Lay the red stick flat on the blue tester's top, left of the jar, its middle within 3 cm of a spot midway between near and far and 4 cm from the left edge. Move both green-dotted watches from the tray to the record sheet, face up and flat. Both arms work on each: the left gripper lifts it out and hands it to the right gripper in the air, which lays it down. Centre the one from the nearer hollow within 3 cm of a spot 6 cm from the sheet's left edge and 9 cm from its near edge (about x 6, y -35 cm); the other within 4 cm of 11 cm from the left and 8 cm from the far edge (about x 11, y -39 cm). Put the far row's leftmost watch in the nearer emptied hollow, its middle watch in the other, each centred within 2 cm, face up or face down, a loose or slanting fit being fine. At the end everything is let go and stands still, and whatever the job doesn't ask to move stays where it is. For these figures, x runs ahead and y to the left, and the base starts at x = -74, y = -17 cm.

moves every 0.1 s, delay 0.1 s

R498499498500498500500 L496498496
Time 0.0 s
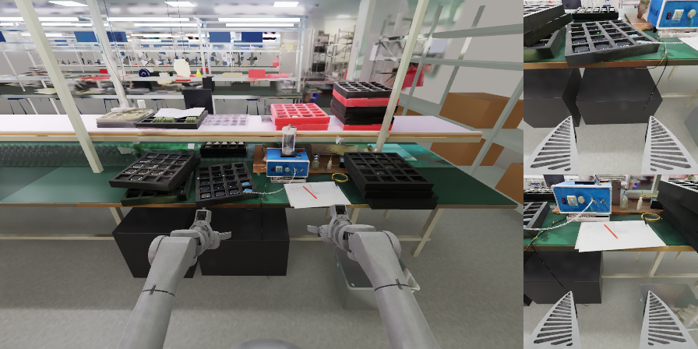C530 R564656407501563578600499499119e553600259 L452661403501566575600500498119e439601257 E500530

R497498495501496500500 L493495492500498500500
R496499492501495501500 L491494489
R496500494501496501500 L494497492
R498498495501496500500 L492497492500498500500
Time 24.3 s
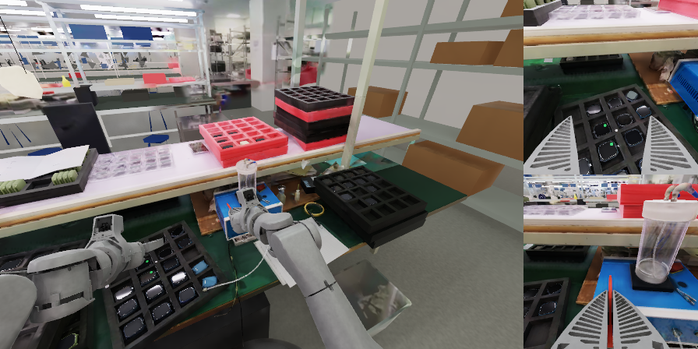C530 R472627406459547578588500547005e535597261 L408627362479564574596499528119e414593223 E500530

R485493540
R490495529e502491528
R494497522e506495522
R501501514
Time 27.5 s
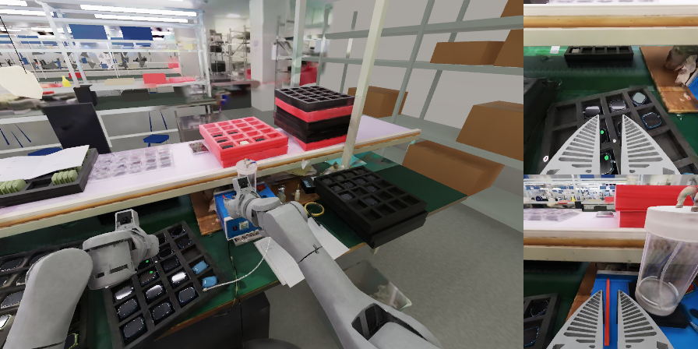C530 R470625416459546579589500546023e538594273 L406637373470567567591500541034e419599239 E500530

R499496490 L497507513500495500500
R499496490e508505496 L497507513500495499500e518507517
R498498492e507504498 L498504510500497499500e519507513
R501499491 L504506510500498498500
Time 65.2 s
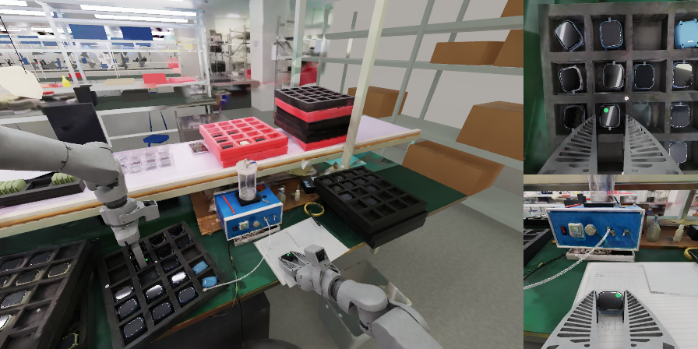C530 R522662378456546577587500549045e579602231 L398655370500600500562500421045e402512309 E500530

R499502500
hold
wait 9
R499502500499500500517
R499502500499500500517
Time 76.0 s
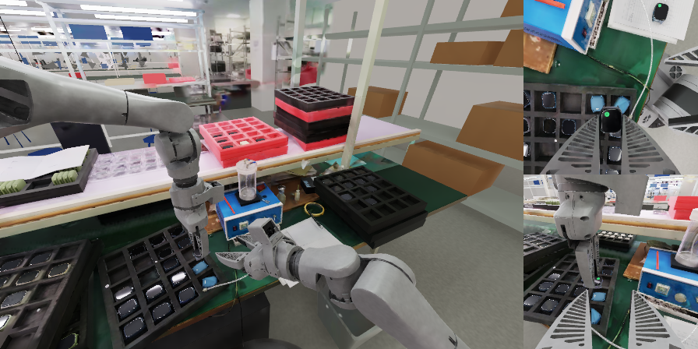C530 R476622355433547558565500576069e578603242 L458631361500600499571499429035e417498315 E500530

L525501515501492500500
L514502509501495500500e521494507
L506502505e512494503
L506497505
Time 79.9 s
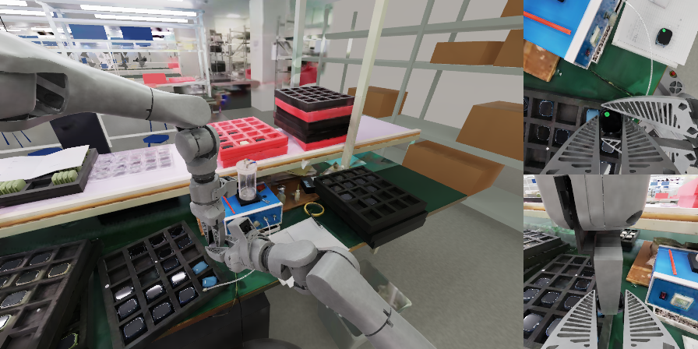C530 R462631366433547558565500576046e567604252 L464631365500600500576500435035e425496318 E500530

hold
hold
hold
L500500500500500500514
L500500500500500500511
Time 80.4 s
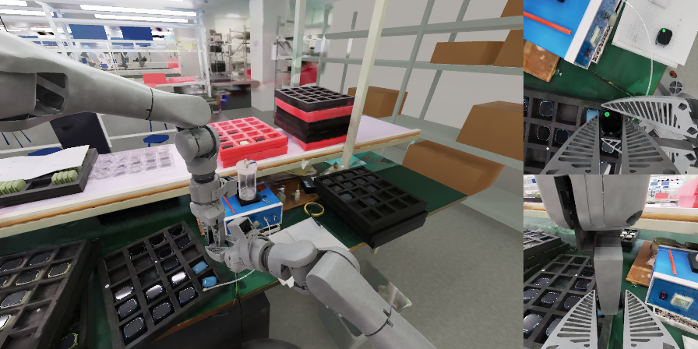C530 R462631366433547558565500576046e567604252 L464631365500600500576500435039e425496317 E500530

L500500500500500500506
hold
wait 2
L500491501
L500481501
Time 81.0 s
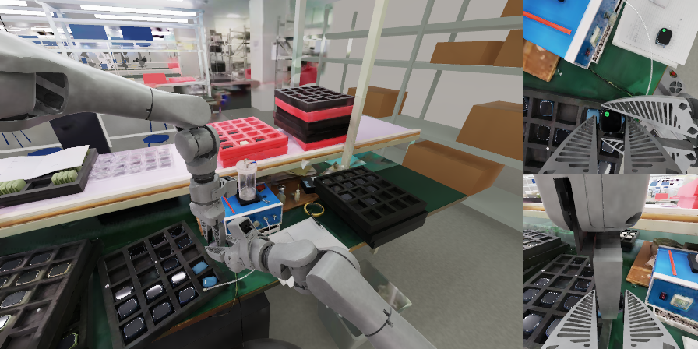C530 R462631366433547558565500576046e567604252 L464631365500600500576500435045e425496317 E500530

L495480500
L492484501e504483495
R510502494 L483494500e500488495
R520503490 L477499505
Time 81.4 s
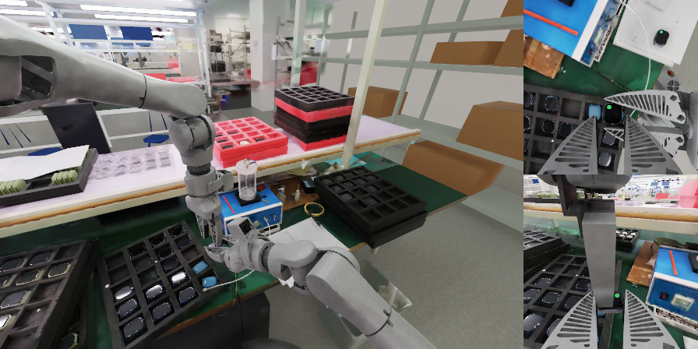C530 R463631365433547558565500576046e569604250 L460625365500600500576500435045e423492315 E500530

R529504488 L468507503
R532504488 L460511501
R534505499500503500500 L452514499e480505492
R534505510500505500500 L447516498e481504492
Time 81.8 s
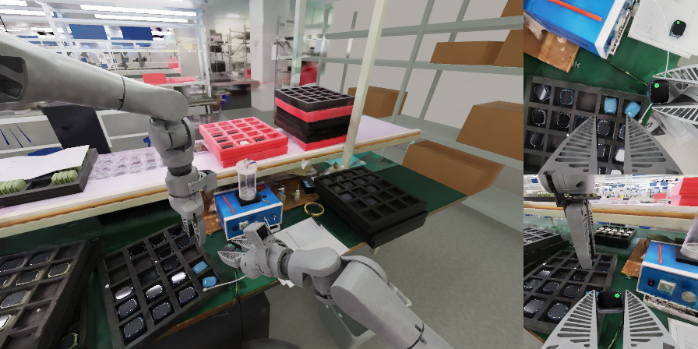C530 R476632363434547559567500574046e577603245 L443629366499600500576500435045e416492312 E500530

R538504520500507501500 L450512505
R543503527500508501500 L449513504
R546505530499508500500 L452514504502502497500
R547505531499509500500 L457514505505504496500
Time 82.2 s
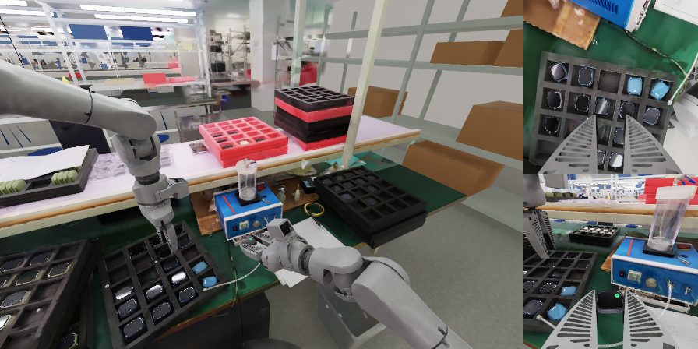C530 R494634373441547566575500567046e580602243 L422635368500600501575501433045e407495307 E500530

R548505532500509500500 L469512505507505494500
R547505532500509500500 L476510506509506493500
R546505531500508500500 L479510507511508491500e463516466
R543504530500508501500 L480511507512509490500
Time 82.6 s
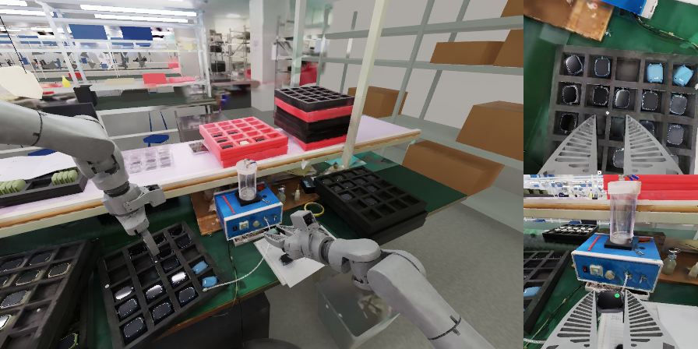C530 R514636385450547573583500556046e582602244 L409640371509599513567503426045e395499297 E500530

R535508527500507501500 L479513504512509490500
R526514523500505501500 L479512506512509490500
R516524518500503501500 L480510507511507491500
R510531514501502500500 L481511503509506493500
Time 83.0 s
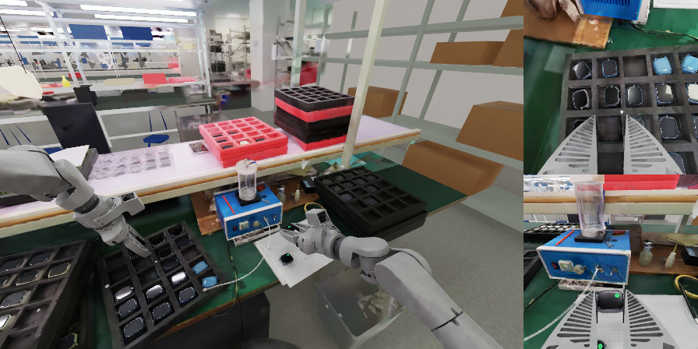C530 R526643394456547576587501550046e581602246 L401644373524593527558508419045e385507287 E500530

R501534509 L480512506506505495500
R498533507e486503503 L479513509504504496500
R498525506e487503504 L479513515501503498500
R496518504 L479515517e520518538
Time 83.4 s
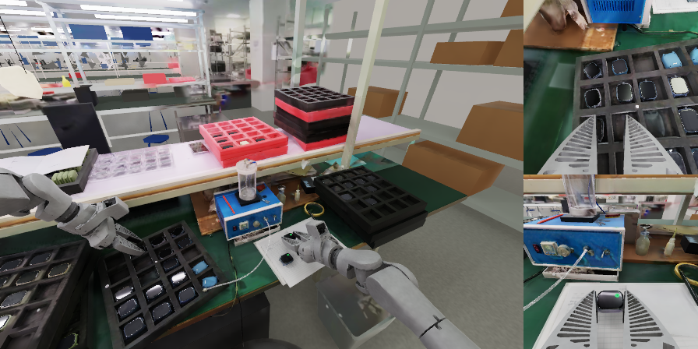C530 R526657396457548577587500549046e578603247 L393647379532589532555510417045e386514290 E500530

R497511504 L485514513498501500500
R498507503 L490513509497501500500
R498505503 L494513505496501499500
R498505503 L495515502496501498500
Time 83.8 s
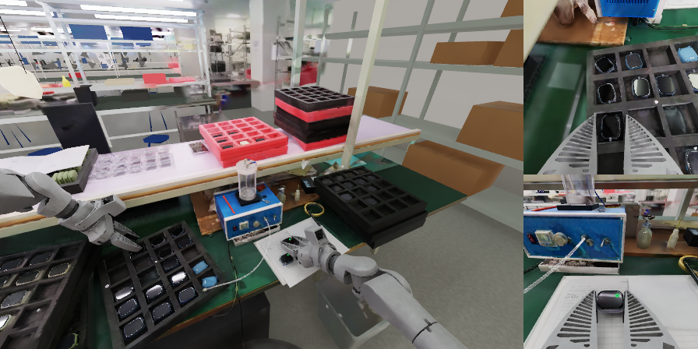C530 R526662396457547577587500549046e576603248 L388651385533589530555508417045e393521300 E500530

R498502502 L497511498497501499500
R498500502 L499508496
R499500501 L501503498
L501502499
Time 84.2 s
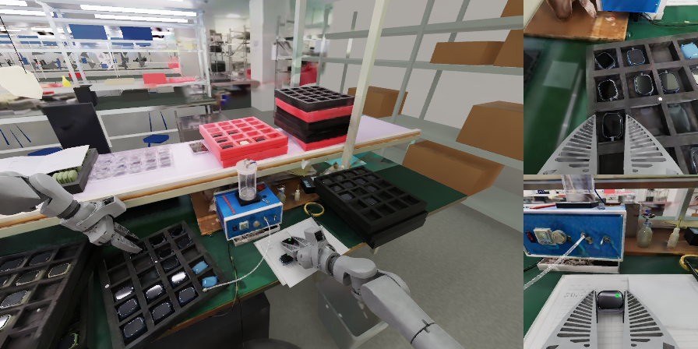C530 R526663396456547577587500549046e576603248 L388653385534590528554505416045e396526304 E500530

L501501499
hold
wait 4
R499500501500500500516
R499500501500500500516
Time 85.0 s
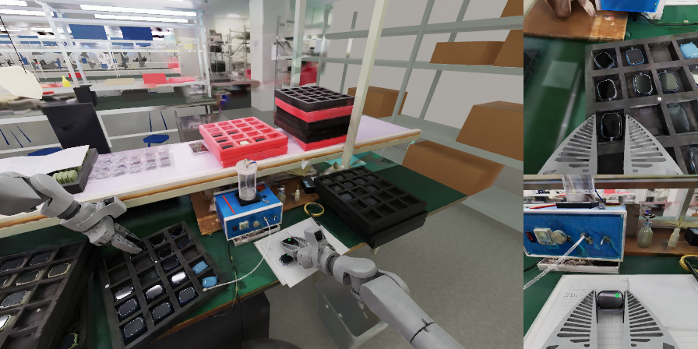C530 R526663396456547577587500549051e576603248 L388654384534590527554505416045e396526304 E500530

R500499501500500500511
hold
hold
hold
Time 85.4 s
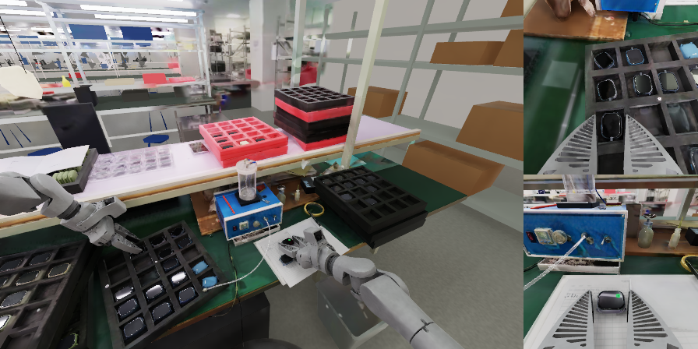C530 R525663396456547577587500549061e576603248 L388654384534590527554505416045e396526304 E500530

hold
R502491498
R504482495
R506479492
R506479489
R507472487
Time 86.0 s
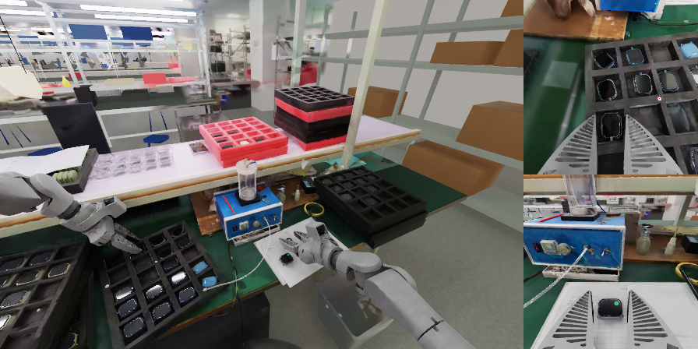C530 R527653395456546577587500550061e579602246 L388654384534590527554505416045e396526304 E500530

R508467484
R510464479
R512464476
R515472470
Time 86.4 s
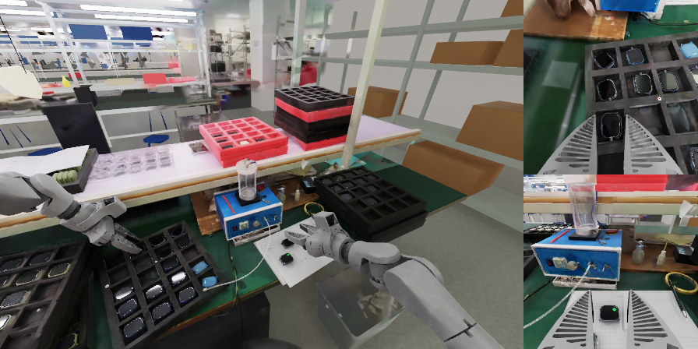C530 R531637389456546577587500549061e584601239 L388654384534590527554505416045e396526304 E500530

R518480465
R519491461
R519497460
R516501465
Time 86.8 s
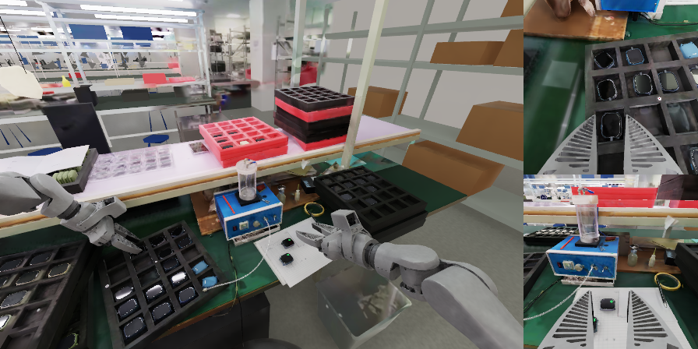C530 R540629376457546577587499549061e590598229 L388654384534590527554505416045e396526304 E500530

R512501471
R505502483
R500502492
R499500498
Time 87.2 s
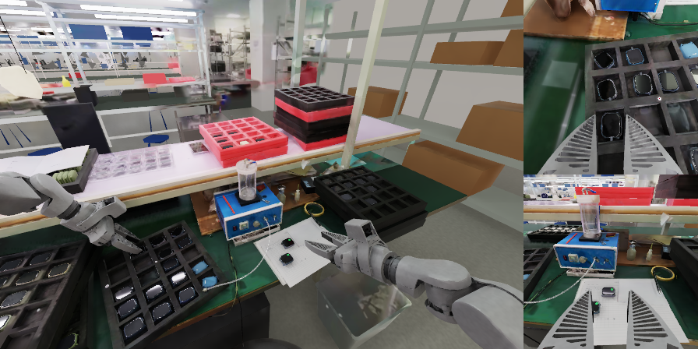C530 R543630369457547577587500549061e592595221 L388654384534590527554505416045e396526304 E500530

hold
hold
hold
hold
hold
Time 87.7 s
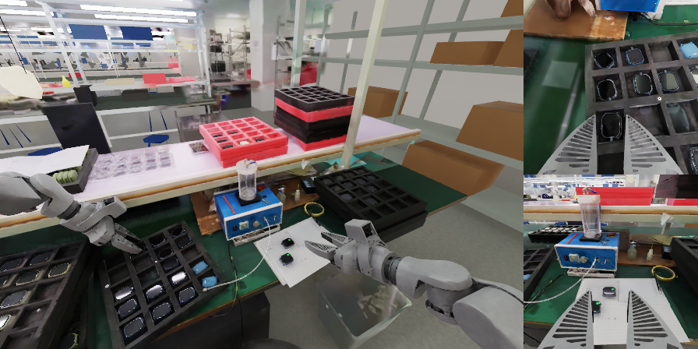C530 R543629369456547577587500549061e592595221 L388654384534590527554505416045e397527305 E500530

hold
L499503500499500499490
L499507499498500499490
L500509499498500499495
L501508499498500499500
L500508499498500499500
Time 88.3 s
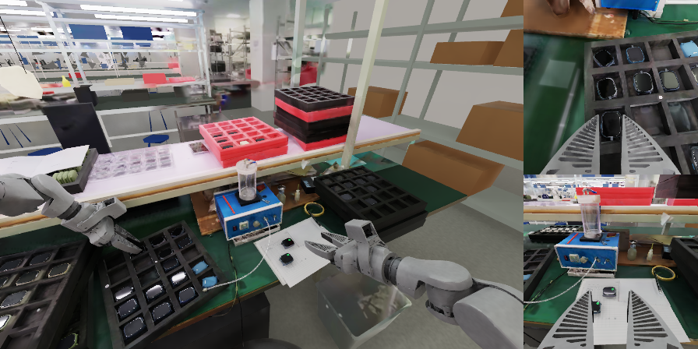C530 R543629369456547577587500549061e592595221 L387656384535590525554502416034e399531307 E500530

L501508500
L501507499499500499500
L501505499
L500505500
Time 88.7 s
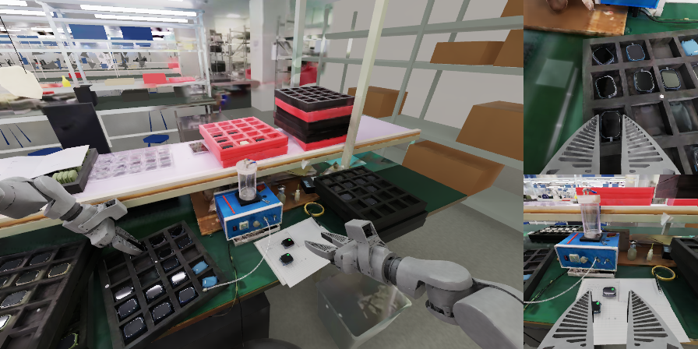C530 R543629369456547577587500549061e592595221 L387658384536590524554500416034e402536309 E500530

L501504500
L501503501
L501502501
hold
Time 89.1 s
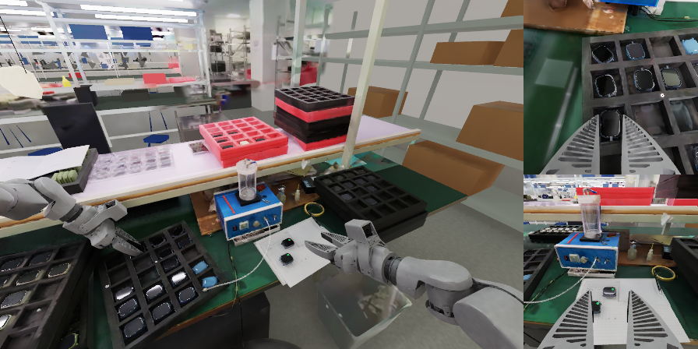C530 R543629369456547577587500549061e592595221 L387658384537590524554500416035e403538309 E500530

hold
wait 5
L500501500500499500495
L500500500500499500495
L500500500500500500495
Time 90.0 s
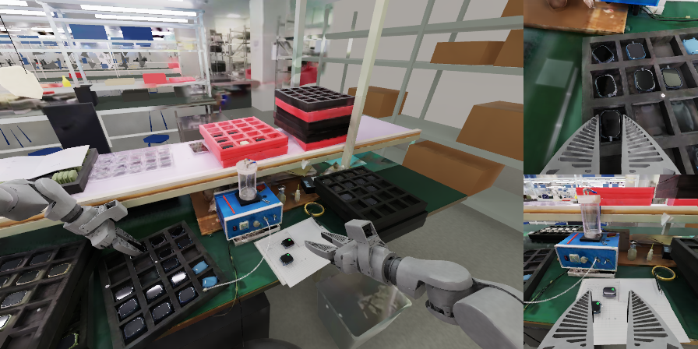C530 R543629369456547577587500549061e592595221 L388659384536590524554500416035e403538309 E500530

L500500500499500500507
hold
hold
hold
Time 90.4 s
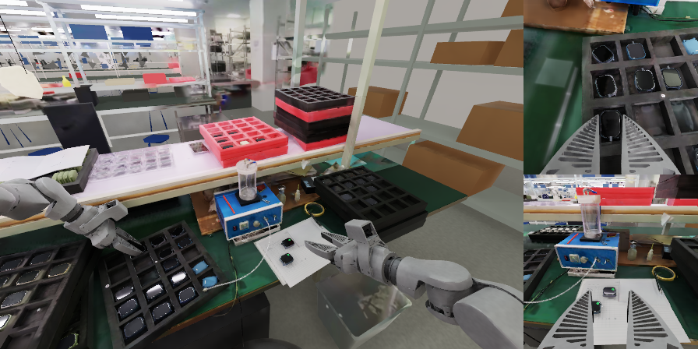C530 R543629369456547577587500549061e592595221 L388659384536590523554500416035e403538309 E500530

hold
L500499500
L500497500
L500496499
L499495499
L498491500503500502500
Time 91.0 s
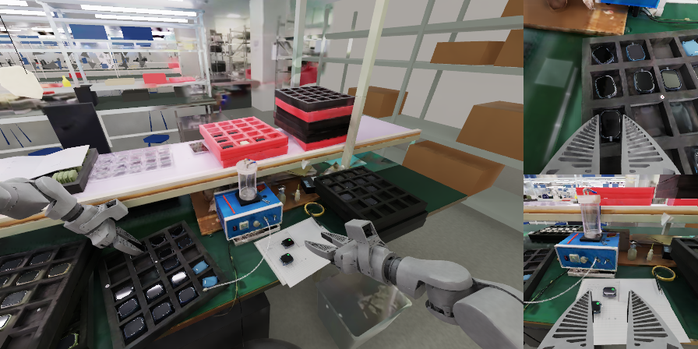C530 R543629369456547577587500549061e592595221 L388658384537590523554499416035e401534308 E500530

L498487500504500503500
L500479502505500502500
L499477504506499503500
L499484504505499502500
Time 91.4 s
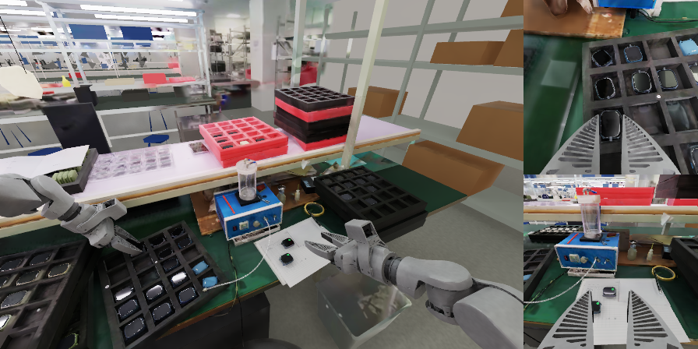C530 R543629369456547577587500549061e592595221 L388654383533590527554506416035e396525304 E500530

L500490505
L497497502
L498500500
L498500500
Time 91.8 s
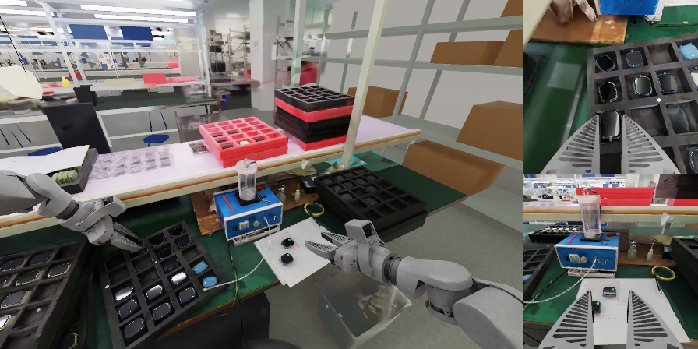C530 R543629369456547577587500549061e592595221 L388651384532590531554509416035e392520299 E500530

L498500500
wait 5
L506498492
L513497485
L519494481
L521494480
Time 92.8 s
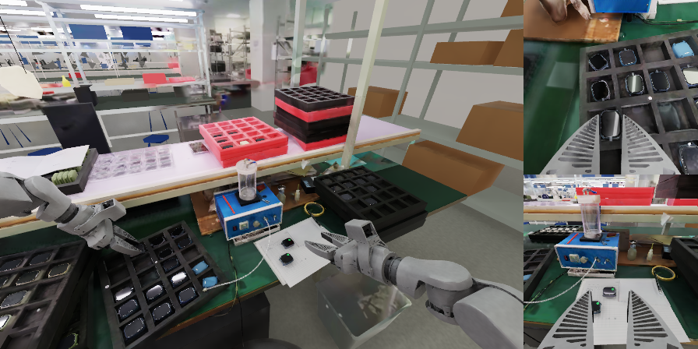C530 R543629369456547577587500549061e592595221 L392651378532590530553509416035e388516294 E500530

L524494477498499498500
L527494474497499496500
L526495474497500497500
L525496474497500497500
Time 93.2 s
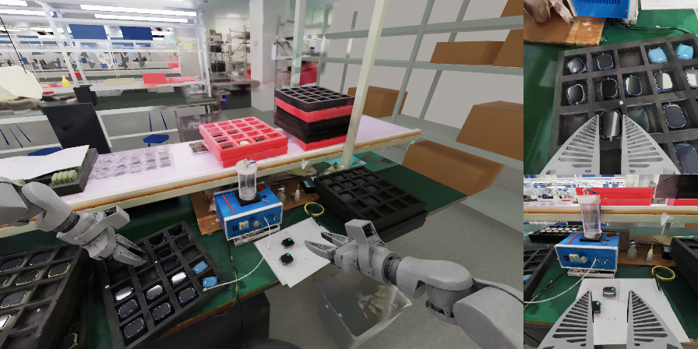C530 R543629368456547577587500549061e592595221 L400651367534590527554505416035e384513285 E500530

L521496481498499497500
L517498485498499498500
L512502488
L509506491
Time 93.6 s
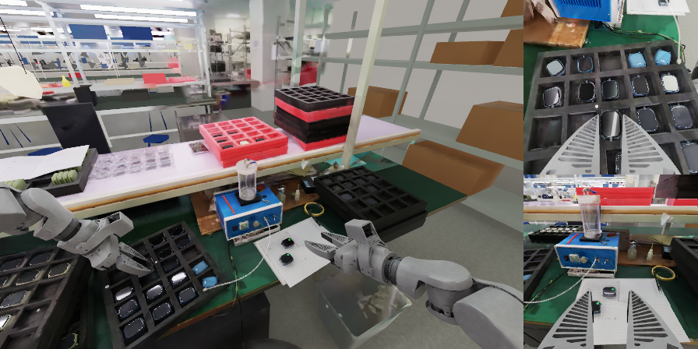C530 R543629368456547577587500549061e592595221 L408650359536590524554501416035e380512278 E500530

L504504496
L501502498
hold
hold
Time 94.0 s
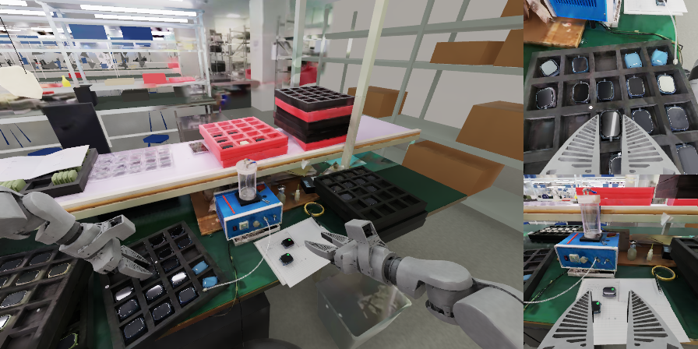C530 R543629368456547577587500549061e592595221 L409651358537590524554500416035e380513276 E500530

L500503498
L500505497
L501507497
L502507498
L502506500
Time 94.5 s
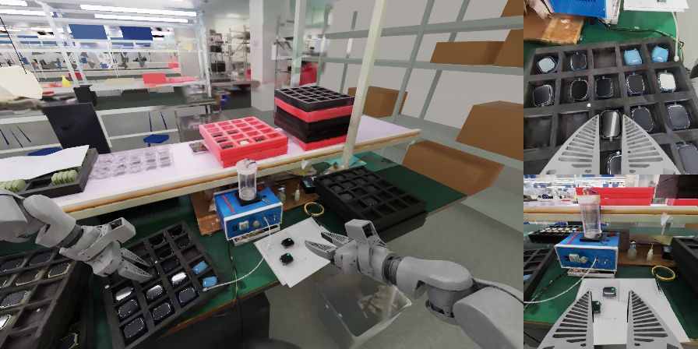C530 R543629368456547577587500549061e592595221 L409653357536590524554500416035e380514277 E500530

L501506500
L501507500
L501507501
L501504501
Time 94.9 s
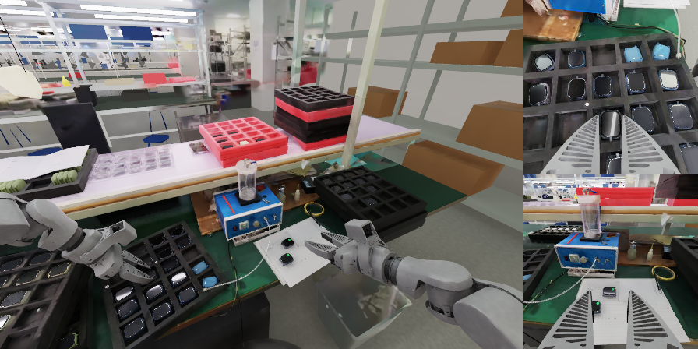C530 R543629368456547577587500549061e592595221 L409656357536590524554500416035e381514279 E500530

hold
hold
L501499502
hold
